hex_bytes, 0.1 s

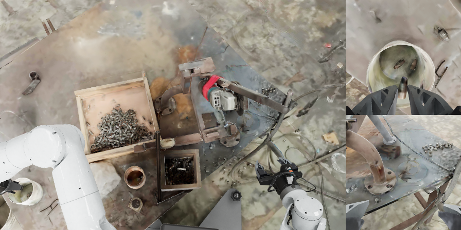R 371 1100 248, -16 59 79, 98 4 18, 79. L -541 1123 155, 7 100 -1, 98 -7 -17, 10. Camera 1267, 2 93 37, 100 -2 0

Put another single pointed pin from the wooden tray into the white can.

80080080080080080000081A7F48A9800800800FE7
